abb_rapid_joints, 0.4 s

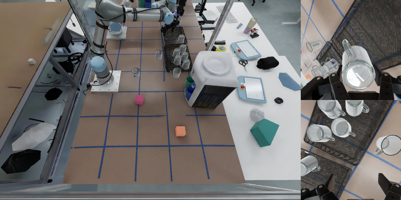R joints 113 -63 76 -107 -88 84, 590 28 213, 2 7 -100, -88 -48 -5, 87. L joints -72 -133 -55 -106 61 -119, 723 326 194, -20 -56 -80, 55 61 -57, 60. Camera 432 -1123 1004, -2 48 -88, 100 0 -2
T_ROB_R: MoveAbsJ [112.6,-62.5,75.6,-107.3,-87.9,83.9], vmax, fine, tool0;
T_ROB_R: g_MoveTo 87.1;
T_ROB_L: MoveAbsJ [-72.3,-132.7,-54.6,-106.3,61.0,-118.6], vmax, fine, tool0;
T_ROB_L: g_MoveTo 60.5;

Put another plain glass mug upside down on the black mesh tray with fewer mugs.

T_ROB_R: MoveAbsJ [112.7,-63.8,79.9,-107.7,-91.1,84.5], vmax, fine, tool0;
T_ROB_R: g_MoveTo 87.3;
T_ROB_L: MoveAbsJ [-73.5,-129.7,-60.9,-92.8,70.2,-130.3], vmax, fine, tool0;
T_ROB_L: g_MoveTo 20.8;
